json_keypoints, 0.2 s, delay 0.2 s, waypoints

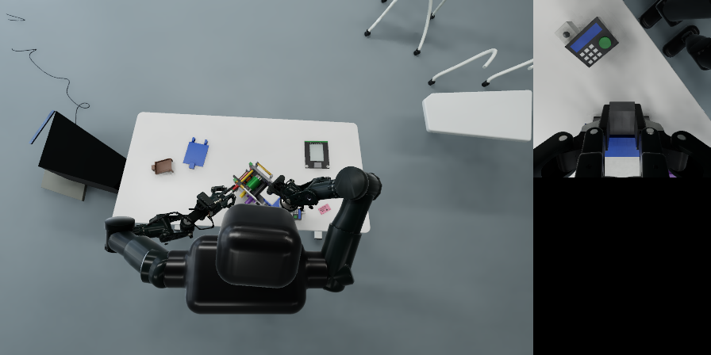R 246 -132 145, 3 4 -100, -75 66 0, 24. L 335 95 123, 68 -60 -43, -66 -75 1, 18. Camera 10 -45 1283, 31 0 -95, 2 -100 1
{"right": {"points": [242.4, -136.6, 265.0, 262.8, -146.4, 145.1, 229.6, -117.0, 145.2]}, "left": {"points": [253.7, 166.9, 173.7, 322.9, 80.9, 122.7, 347.9, 109.6, 122.5]}}

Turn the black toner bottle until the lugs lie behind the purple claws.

{"right": {"points": [242.0, -136.2, 233.7, 253.2, -138.5, 113.8, 238.2, -125.2, 113.8]}, "left": {"points": [253.4, 166.5, 173.7, 323.1, 81.1, 122.6, 347.7, 109.4, 122.7]}}
